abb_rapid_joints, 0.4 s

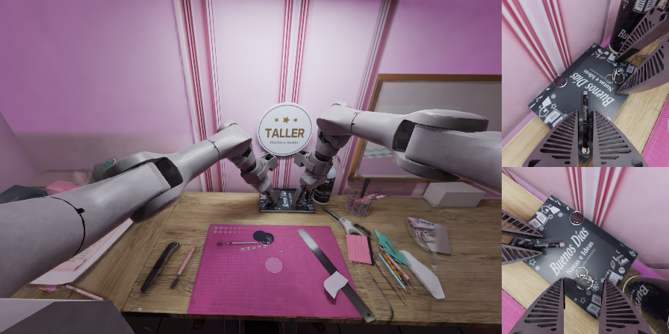R joints -5 -21 -84 -43 51 -66 32, 422 -178 36, 20 14 -97, 57 -82 0, 68. L joints 24 7 56 -55 -22 61 -32, 427 -59 38, 31 -40 -86, -79 -61 0, 23. Base. Camera -239 26 584, 86 1 -51, 1 -100 0
T_ROB_R: MoveAbsJ [-5.4,-20.6,-84.4,-43.4,50.6,-66.3,31.9], vmax, fine, tool0;
T_ROB_R: g_MoveTo 68.1;
T_ROB_L: MoveAbsJ [23.8,7.2,55.6,-55.3,-21.7,60.8,-32.0], vmax, fine, tool0;
T_ROB_L: g_MoveTo 23.3;
Set_base [0.0,0.0,0.0];

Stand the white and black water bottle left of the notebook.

T_ROB_R: MoveAbsJ [-7.1,-32.3,-72.9,-64.9,64.1,-75.4,13.1], vmax, fine, tool0;
T_ROB_R: g_MoveTo 96.4;
T_ROB_L: MoveAbsJ [25.0,16.4,52.3,-73.5,-24.2,70.2,-32.2], vmax, fine, tool0;
T_ROB_L: g_MoveTo 25.6;
